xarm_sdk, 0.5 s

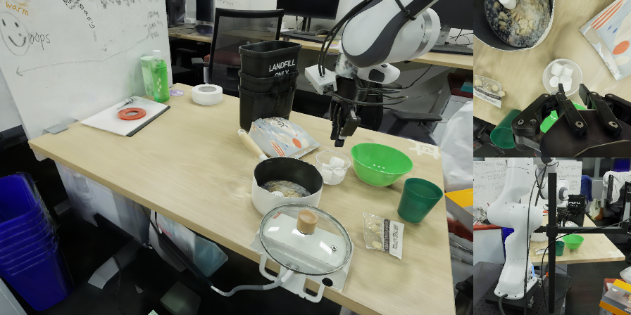R 587 -95 120, 0 0 -100, 80 -61 0, 34. Camera 255 516 465, 65 -53 -54, -62 -79 4
arm.set_servo_cartesian([586.8, -95.3, 119.7, 179.9, 0.0, 52.7])
arm.set_gripper_position(324)

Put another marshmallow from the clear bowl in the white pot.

arm.set_servo_cartesian([584.3, -102.3, 57.6, 179.9, 0.0, 54.7])
arm.set_gripper_position(330)
